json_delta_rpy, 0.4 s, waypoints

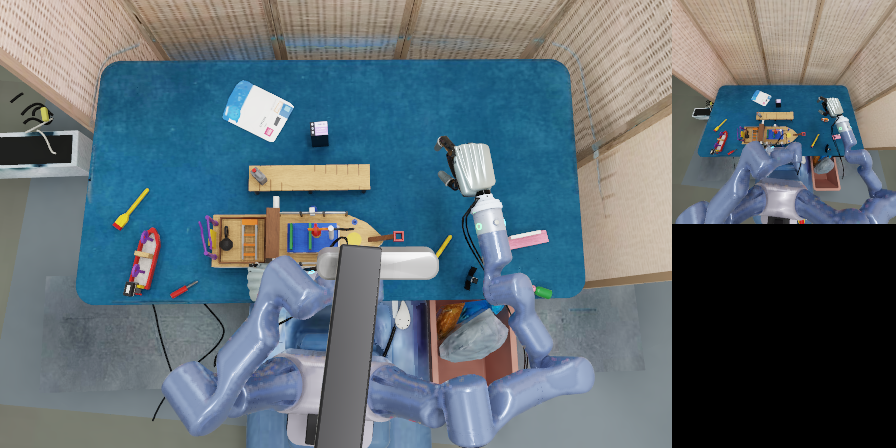R 501 -201 330, 19 65 -74, 87 23 43, 45, tips -35 78 133, -33 143 133, -28 83 92, -42 84 79, -72 98 93. L 268 161 175, 51 -7 -86, -6 99 -12, 20, tips 16 82 123, 13 126 124, 15 85 84, 29 85 71, 58 99 87. Camera 167 9 1422, 17 1 -99, 6 -100 0

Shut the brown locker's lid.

{"right": {"position": {"x": 0.0, "y": 0.1, "z": 0.0}, "rotation": {"roll": 0.0, "pitch": 0.0, "yaw": 0.1}, "grip": 0.55, "thumb": {"thumb_x": 0.0, "thumb_y": 0.1, "thumb_z": 0.0}, "index": {"index_x": 0.1, "index_y": -0.5, "index_z": 0.0}, "little": {"little_x": 0.1, "little_y": -0.1, "little_z": -0.1}}, "left": {"position": {"x": -1.1, "y": 16.9, "z": 5.1}, "rotation": {"roll": -4.1, "pitch": -0.3, "yaw": 0.0}, "grip": 0.20}}
